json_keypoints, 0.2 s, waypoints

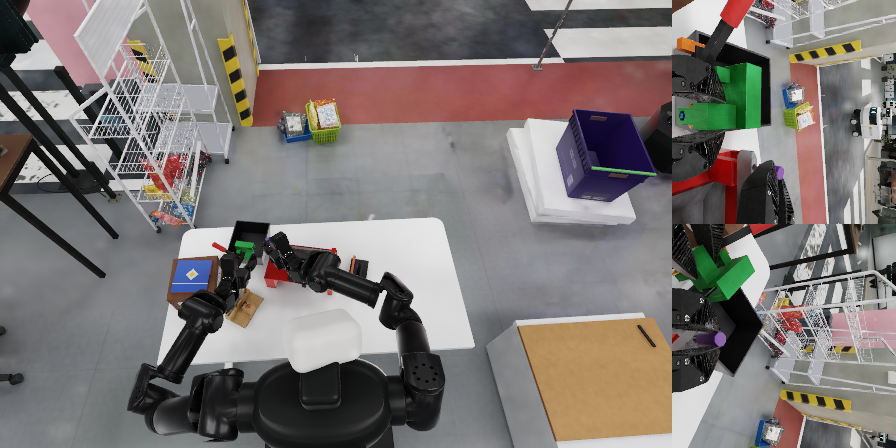R 616 207 202, 74 51 -43, 57 -82 0, 13. L 573 283 173, 89 -15 -44, -18 -98 -1, 26. Camera -113 -26 1424, 55 -2 -84, -4 -100 0
{"right": {"points": [527.4, 145.2, 253.5, 606.9, 220.6, 201.8, 625.8, 193.4, 201.8]}, "left": {"points": [466.9, 300.9, 225.6, 569.1, 260.0, 172.6, 577.1, 305.2, 173.2]}}

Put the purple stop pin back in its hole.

{"right": {"points": [527.8, 132.2, 284.3, 611.2, 202.4, 233.1, 622.6, 186.0, 233.0]}, "left": {"points": [486.0, 277.3, 212.2, 588.7, 240.7, 159.2, 595.0, 275.6, 159.2]}}
